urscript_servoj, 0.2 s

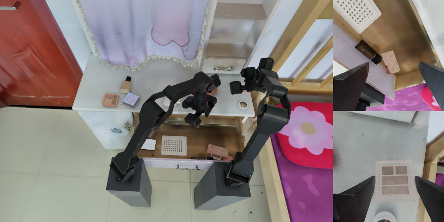R joints -17 112 77 -29 -13 -25, 447 -327 50, 47 8 -88, 20 -98 1, 55. L joints -46 128 104 -68 18 -99, 254 -107 39, -26 -18 -95, 80 -60 -10, 75. Camera -193 48 876, 51 2 -86, 4 -100 1
servoj([-0.2920, 1.9527, 1.3408, -0.5039, -0.2225, -0.4443]) # right
rq_move(92) # right
servoj([-0.7951, 2.2354, 1.8068, -1.1955, 0.3164, -1.7308]) # left
rq_move(34) # left

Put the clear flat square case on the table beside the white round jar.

servoj([-0.3013, 2.0233, 1.3412, -0.4290, -0.2279, -0.4373]) # right
rq_move(211) # right
servoj([-0.9393, 2.3357, 1.9197, -1.2042, 0.3235, -1.9847]) # left
rq_move(33) # left
